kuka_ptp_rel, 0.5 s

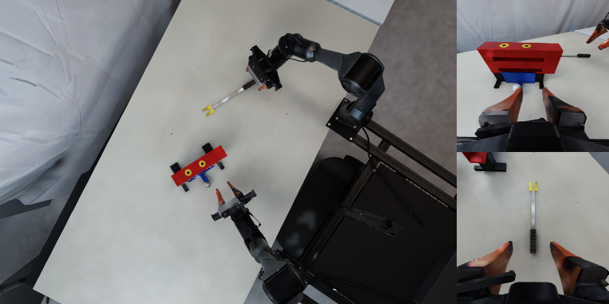R joints -11 104 -56 42 47 -98, 357 -260 78, 27 43 -86, 85 -53 0, 69. L joints -19 95 -12 8 -49 -5, 287 133 83, 74 -47 -47, -53 -85 0, 36. Camera 297 66 1469, 2 -4 -100, -90 -44 0

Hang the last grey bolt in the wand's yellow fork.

R: PTP_REL {A1 -0.05, A2 0.02, A3 -0.15, A4 -0.09, A5 0.13, A6 0.06}
R: GRIP(69.9)
L: GRIP(36.0)
